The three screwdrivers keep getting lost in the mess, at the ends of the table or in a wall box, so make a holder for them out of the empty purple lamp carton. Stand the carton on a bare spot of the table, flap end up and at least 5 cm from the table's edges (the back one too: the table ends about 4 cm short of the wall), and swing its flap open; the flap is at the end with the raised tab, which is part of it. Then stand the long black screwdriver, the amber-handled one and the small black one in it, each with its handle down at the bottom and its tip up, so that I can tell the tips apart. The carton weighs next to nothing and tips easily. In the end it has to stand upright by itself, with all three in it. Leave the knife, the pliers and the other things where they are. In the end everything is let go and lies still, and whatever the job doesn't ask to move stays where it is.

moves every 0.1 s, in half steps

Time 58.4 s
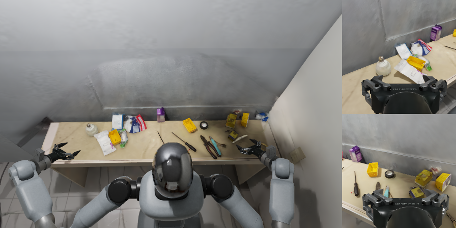C557 R614777377468557576592502538102e612743234 L354777370537560571588502452102e375746245

L510504507
L520508513
L552516531501496498500e506488487
L573522547503494497500e508492486
L600534552502496496500
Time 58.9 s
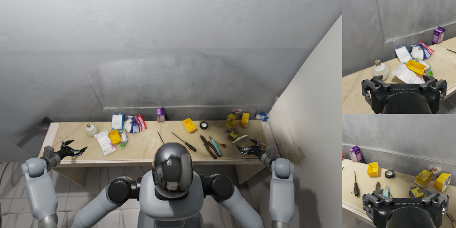C557 R614777377468557576592502538102e612743234 L364780378534559573590502456102e376746244

L610534558502496496500
L622532566502496496495
L626532567504494495495e493502512
L627530564504494495494e484490517
L626536557501494498500
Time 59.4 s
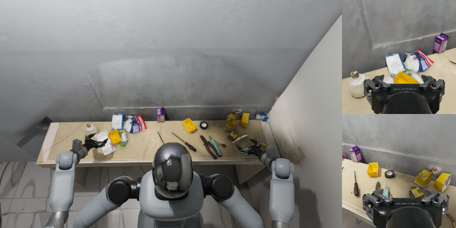C557 R614777377468557576592502538102e612743234 L391789395530556578593500464096e374749248

L628532557501492498495
L631528559502492496500e459488565
L631526555502494496495e446466584
L625530548499492497500
L627528548499490497500
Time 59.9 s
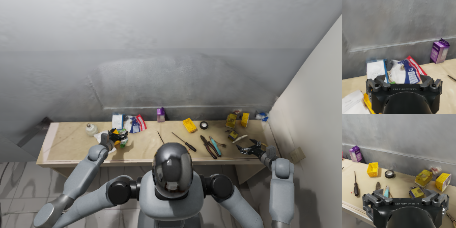C557 R614777377468557576592502538102e612743234 L421796411522554581597498475090e365742271

L631526550501490498500
L629528545500490500500e479268805
L617532537497490503500
L633538540497486503500e615366818
L645536543497484503500e645460770
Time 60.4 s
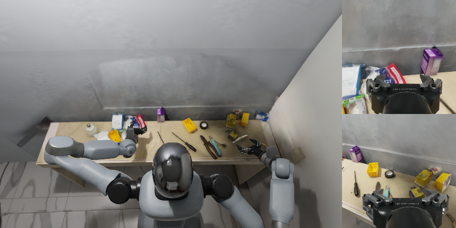C557 R614777377468557576592502538102e612743234 L451802424511554584599498489090e371708337

L643530538499486502500
L628522542501484503500
L616520535501484503500
L602514536502482501500e624550586
L568512525502486501500e583540551
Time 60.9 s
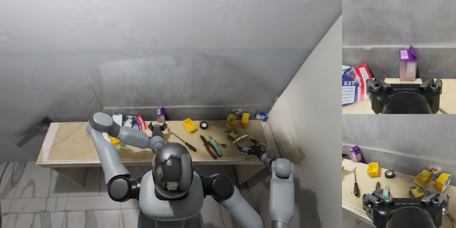C557 R614777377468557576592502538102e612743234 L481807433497554584600500503090e405714372

L543506516502492501500
L514504508
L506502502
hold
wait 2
L498510514498500499500
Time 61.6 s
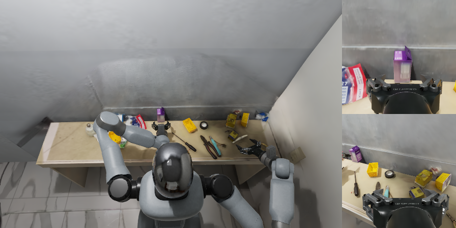C557 R614777377468557576592502538102e612743234 L485808434495553584600500505090e411717375

L500518530496502500500
L496532559493502501494
L494542578493502501494
L488542578497500501489
L489536565500498500492e520510509
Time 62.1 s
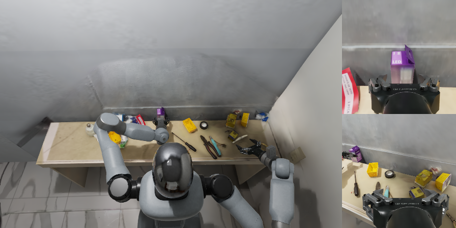C557 R614777377468557576592502538102e612743234 L484817449497557582600501503080e411721375

L497524538500498500495e524498510
L497510523
L499500513502500501488
L500500504502500501494
L502500501500502500488
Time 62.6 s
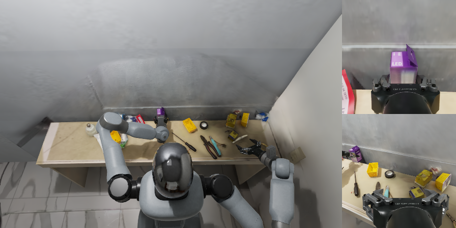C557 R614777377468557576592502538102e612743234 L484820453496557582600501504069e414721376

L500500500500502500488
L498500499500500500488
L501500498500500500488
L502498501500500500488
L502498501500500500488
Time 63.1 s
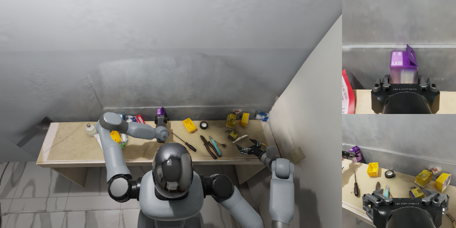C557 R614777377468557576592502538102e612743234 L484820453497557582600501503058e413721376

L502500501500500500494
L500500500500500500494
L499488493500500500494
L496478485500500500504
L491460466
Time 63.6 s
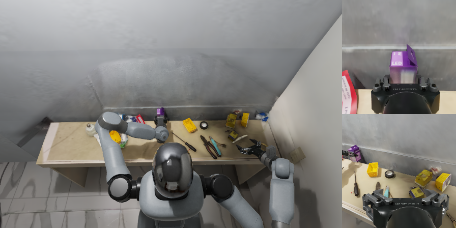C557 R614777377468557576592502538102e612743234 L483817451496557582600501504058e412719376

L485448448e474454484
L490458452e478462486
L492474464
L494490480
L498494495
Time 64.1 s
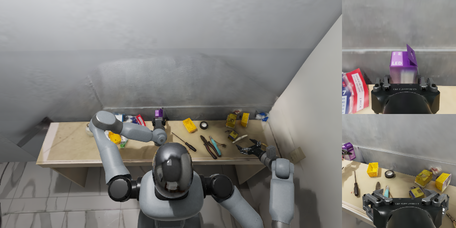C557 R614777377468557576592502538102e612743234 L481809442497557582600501503058e407712373

hold
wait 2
R486502503500496500500 L495488496501506498507
R471504507499492502500 L493480491503514499500
R435512515501484503495e522468514 L488462477503528497500
R405516522502478505495e530460522 L485450463503542497500
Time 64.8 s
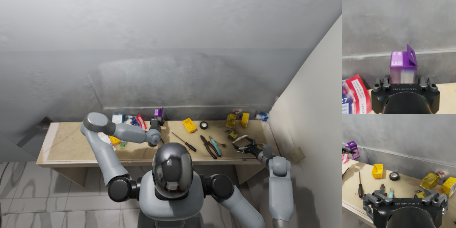C557 R605778379462555574589502545100e616740237 L479803440511555583599499487058e397708365

R375526522499470506494 L479448454504548495500
R360526527501466507494 L481456448504554495500
R355524527501466507494 L476474450503554497500
R358522526501468507494e558482577 L472486455503552497500e411514379
R360522522504468506494e560480589 L466500457503552499500e431526394
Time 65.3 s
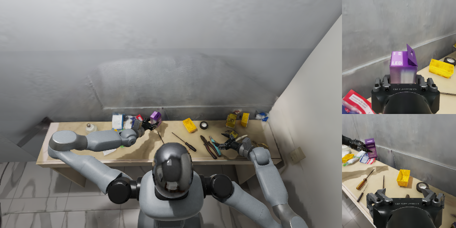C557 R572784386440551561574506567090e628736253 L476794426553550568580498440058e371705337

R359526518502468505494 L461508464503552499500
R357524519501468507494 L457514464502554501500
R355522518503468508494 L450518465502554501500
R357524514504470506494 L444524463503556503500
R361526514502470505494 L439532460504558506500
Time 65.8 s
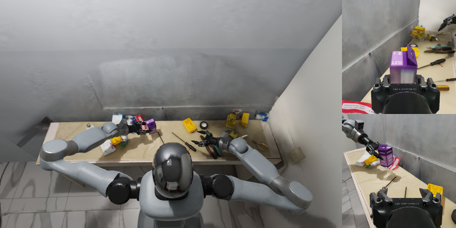C557 R535789392423545545553507585081e639729286 L467798412581549531537499407058e365708327

R364526513502470505494 L439544454502558505500
R365528514505472504494 L438554451501558507500e523514553
R363530508505474504494 L445562456501550507500e526524557
R363530508505474504494 L455564468501540507500
R363528510505476504494 L468562478500526504500
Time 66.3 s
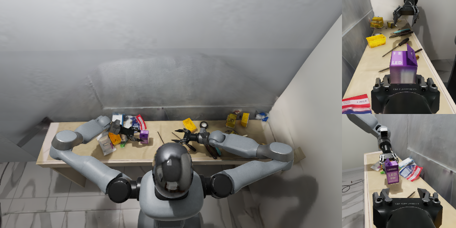C557 R501794396412539527531504595071e634722331 L456811399585553493491501400058e371711340

R361526514507476505494 L481554489501516503500
R372522510507478505494 L489542495499506502500
R384522511506482502494 L496530500e497530503
R420514509504488502494e429498578 L499518502e492528494
R449508506503494503494e447488553 L499508502
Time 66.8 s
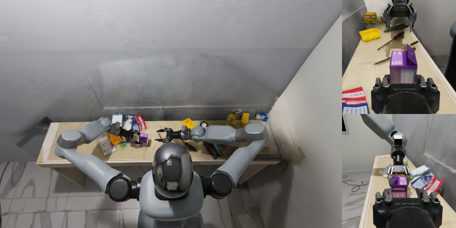C557 R473798397407534515516501599062e615725359 L454819398584553489486501401058e372717344

R480508506503498499494
R495506502501498498494
R500500504500500500494
R501500503500500500494
R500500500500500500494
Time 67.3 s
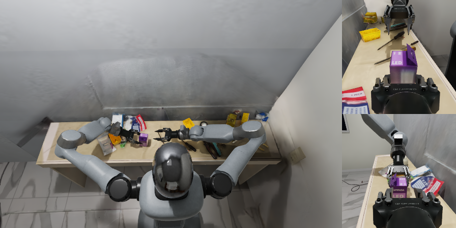C557 R471799398407535514515500599053e613724362 L454819398584553489486501401058e372717344

R500500500500500500494
R500500500500500500494
R500500500500500500494
R500500500500500500494
R500500500500500500494
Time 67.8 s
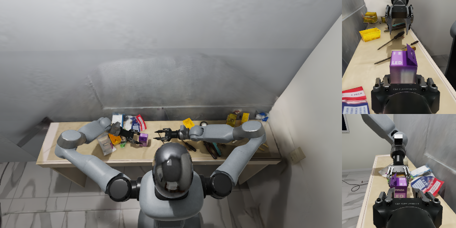C557 R471799398407535514515500599043e612724362 L454820398584553489486501401058e372717344

R500500500500500500494
R500500500500500500494
R500500500500500500494
R500500500500500500494
R500500500500500500494
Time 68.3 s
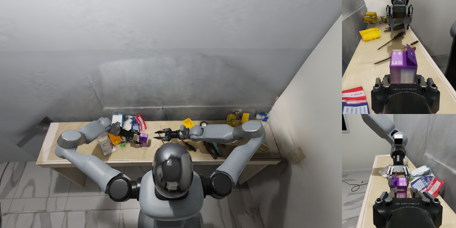C557 R471799398407535514515500599034e612724362 L454820398584553489486501401058e372717344

R500500500500500500494
R500500500500500500494
R500500500500500500494
R500500500500500500494
R500500500500500500494
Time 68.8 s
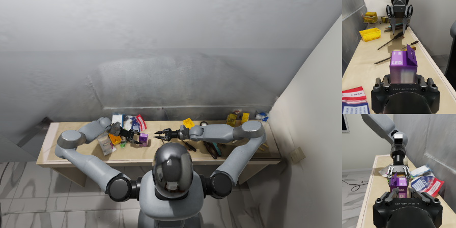C557 R471799398407535514515500599024e612724362 L454820398584553489486501401058e372717344

R500500500500500500494
R500500500500500500494
R500500500500500500494
R500500500500500500494
R500500500500500500494
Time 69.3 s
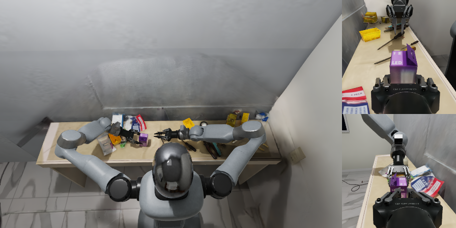C557 R471799398407535514515500599015e612724362 L454820398584553489486501401058e372717344

R500500500500500500494
R500500500500500500495
R500500500500500500495
R500500500500500500495
R500500500500500500495
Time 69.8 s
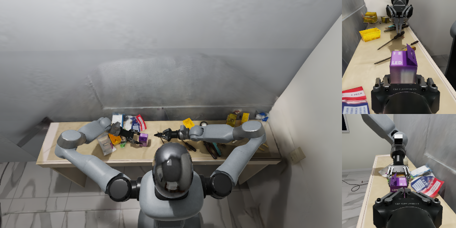C557 R471799398407535514515500599002e612724362 L454820398584553489486501401058e372717344

hold
hold
hold
R482504501 L500500500500500500490
R463508499
R444512500
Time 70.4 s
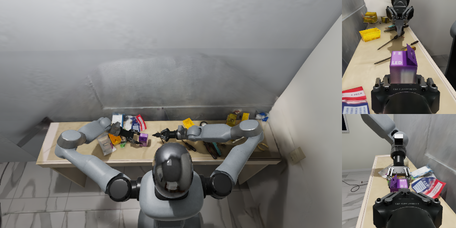C557 R467800398407534514515500599000e609724365 L454820398584553489486501401058e372717343

R433514499e436500547
R445512491e444492539 Le493514491
R465510480 Le491516490
R486496477
R492484468
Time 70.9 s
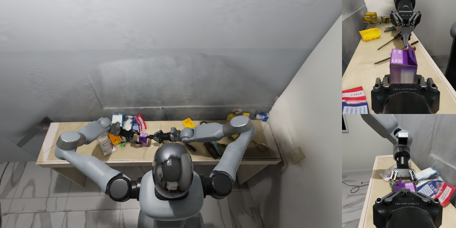C557 R457801395407535514515500599000e600724371 L454820398584553489487501401058e371719342

R494482463e495474502
R493486460e492476503
R493502456
R494512458
R496516468
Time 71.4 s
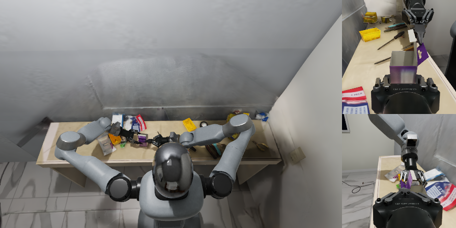C557 R455800386407535515515500599000e599721372 L454820398584553489486501401058e371719342

R497514477
R498510488e486492507 Le496510494
R499504493e489488506 Le496510494
hold
hold
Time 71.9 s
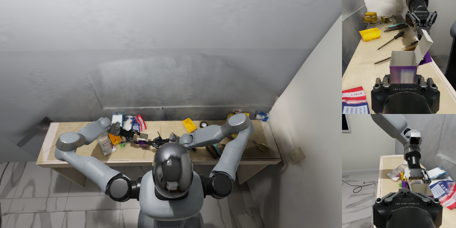C557 R455802384407534514515500599000e598721372 L454820398584553489486501401058e371720342

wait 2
R507500499
R515498500
R538492497
R558488492
R570492495509490495500
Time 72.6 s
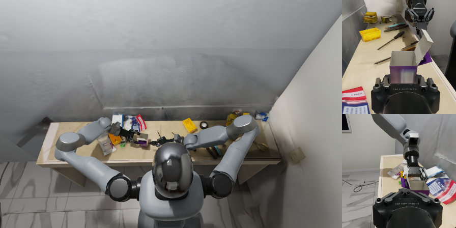C557 R464801383407535513513499599000e603718369 L454820398584553489486501401058e371720341

R571496498515480491500
R551502518525470487507
R531512529534460482507
R516516538537454479509
R511516540538454477507
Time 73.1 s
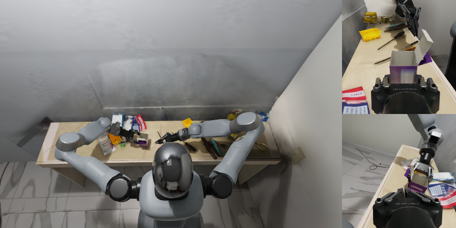C557 R473803385413548492477475594006e602708367 L454820398584553489486501401058e371720341

R510518542539452475512
R509516541542448474509
R507514544542448474513
R507514544540448474509e433476523
R507514544538448473512e436486522
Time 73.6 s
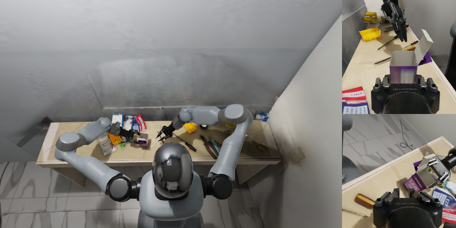C557 R476808394436573475430458558023e585699374 L454820398584553489486501401058e371720341

R505512544537448475508
R504512541536448472508
R504512541536450472500
R504512541535448474500e451516518
R506514542534448471500e460530517
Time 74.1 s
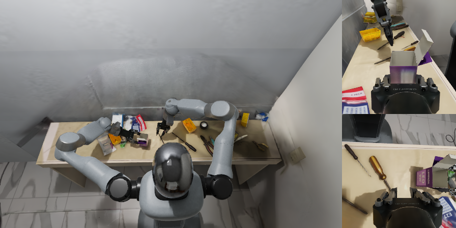C557 R480812404470593480405470504032e568696378 L454820398584553489486501401058e371720341

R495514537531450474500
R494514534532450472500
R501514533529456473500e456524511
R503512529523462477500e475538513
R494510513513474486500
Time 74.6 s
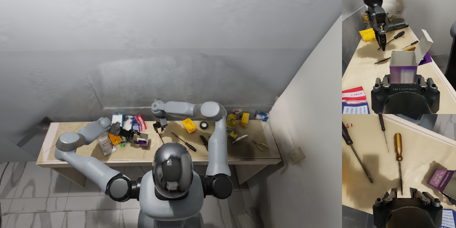C557 R480816411497600497408496462032e557701381 L454820398584553489486501401058e371720341

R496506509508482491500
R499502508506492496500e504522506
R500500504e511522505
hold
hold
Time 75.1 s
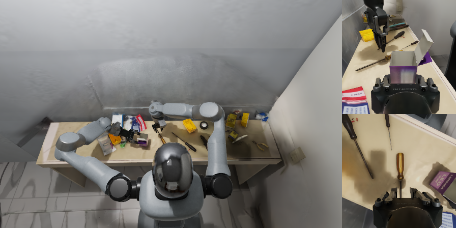C557 R480816412500600500410500457032e556704382 L454820398584553489486501401058e371720341

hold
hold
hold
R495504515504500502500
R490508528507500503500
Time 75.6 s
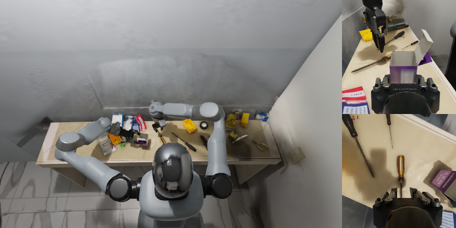C557 R479817415499600502410501457032e556705382 L454820398584553489486501401058e371720341

R477516553514500508500e507546509
R466522573519498511500e506558511
R470536563515500511496
R474540554511500509500
R485544530507500505493
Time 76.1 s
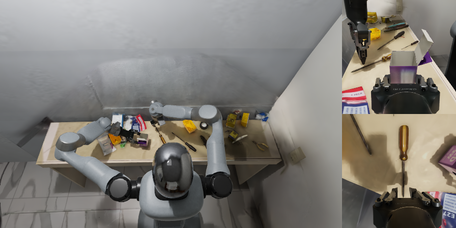C557 R473824430492598516411500455029e556716384 L454820398584553489486501401058e371720341

R493544512502502501495
R497534503
R497520503
R498508504500500500475
R497504501500500500475
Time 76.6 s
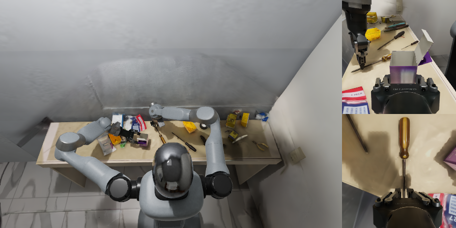C557 R473830431492598517410500456010e554720384 L454820398584553489486501401058e371720341

R498502499500500500485
R498502499499500502495
R498502499499500502495
R500500500500500500495
R501484498
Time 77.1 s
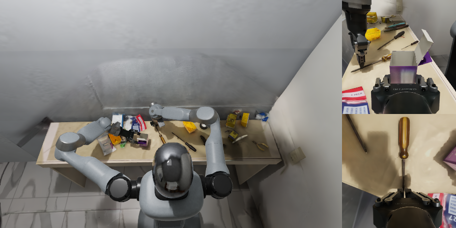C557 R472830431492598516410500456005e554719384 L454820398584553489486501401058e371720341

R502470496
R507440494
R511418490
R510426491
R508448491e526480496
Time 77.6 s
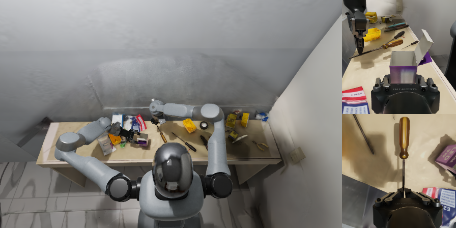C557 R475816429492598517410500456005e558711383 L454820398584553489486501401058e371720341

R508476492e518498499
R500492496
R499500497
hold
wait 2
R494490498502496505495
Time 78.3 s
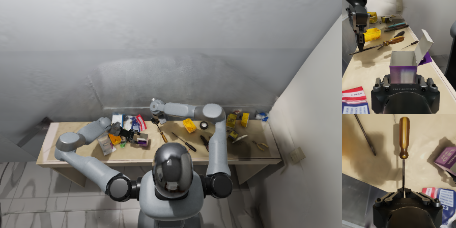C557 R475814428491598517410500455006e561711383 L454820398584553489486501401058e371720341

R491480496506494511495
R479460489514488523495
R469442482519482532495
R461422470524474541495
R454408465530470548495
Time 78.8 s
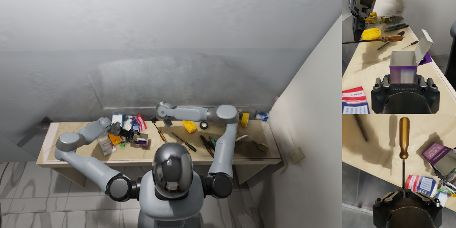C557 R467799426462588530421486441006e579711379 L454820398584553489486501401058e371720341

R457406459531470550495
R459412454529472549495
R463416454529472549495e585522460
R463414454529470549495e573524462
R469422456530472548495
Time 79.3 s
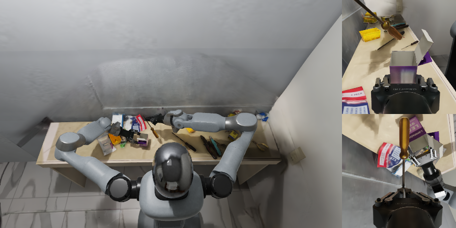C557 R456774417421550535449477417006e601717370 L454820398584553489486501401058e371720341

R468426458530472548495
R470440454530472548495
R470446459532472551495
R475470463527476544495e486528512
R479488473522482536495e469514521
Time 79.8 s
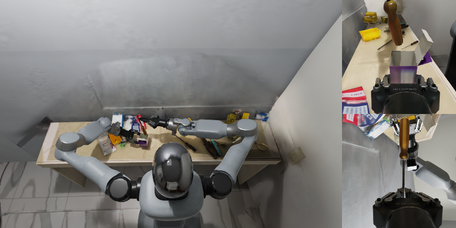C557 R449758406402501521479487403006e605728368 L454820398584553489486501401058e371720341

R483498479517488521495
R490506489510492513495
R495502496506496507495
Re494496504
Re497490503
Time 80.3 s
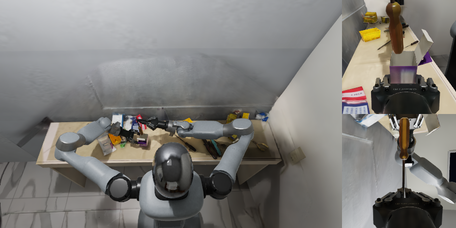C557 R447759404402492516485492401006e602731370 L454820398584553489486501401058e371720341

hold
hold
hold
R500504500499500502507
R501512498
R502532496497500501500
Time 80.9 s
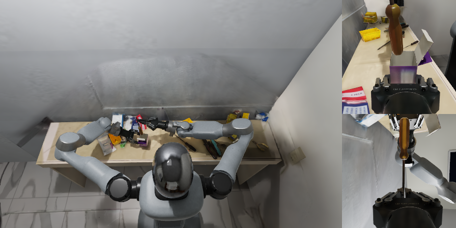C557 R447760404402490516485492402006e601732370 L454820398584553489486501401058e371720341

R502548496496500500500
R501568498
R499578497e476528511
R499586497e471530511
R499588497
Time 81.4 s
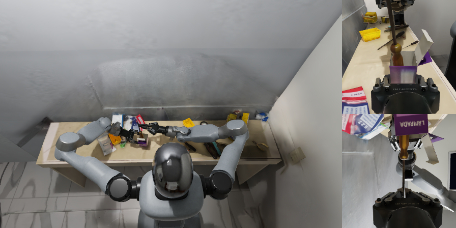C557 R447777404402490517484491402006e597738372 L454820398584553489486501401058e371720341

R500574500
R500558500
R500534500
R499522497
R499508497500498500514
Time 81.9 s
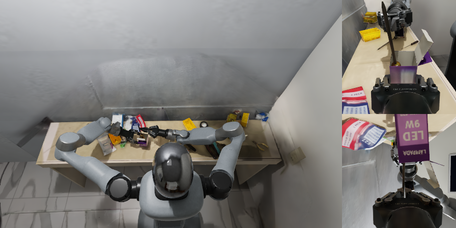C557 R447787404402491517484490402007e594744372 L454820398584554489486501401058e371720341

R500504496500498500511
R501502498500500500508
hold
hold
R500502496
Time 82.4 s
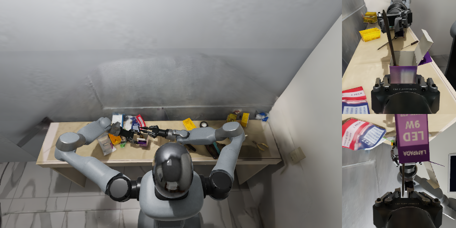C557 R447787404402491516484490402016e594744372 L454820398584554489486501401058e371720341

hold
hold
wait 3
R507500499
R516502498
R539502495
